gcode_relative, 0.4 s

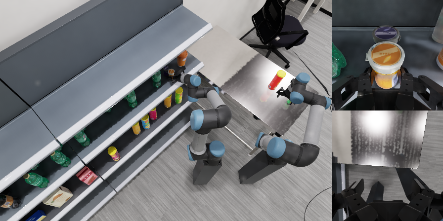R 326 -254 573, 1 -1 -100, -67 -74 0, 85. L 581 555 543, 59 56 -58, 69 -73 -1, 41. Camera -520 608 2080, 46 0 -89, -1 -100 0

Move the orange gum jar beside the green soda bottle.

T2 G91 G1 X0.4 Y-0.1 Z15.1 A0.0 B0.0 C0.0 S0.4
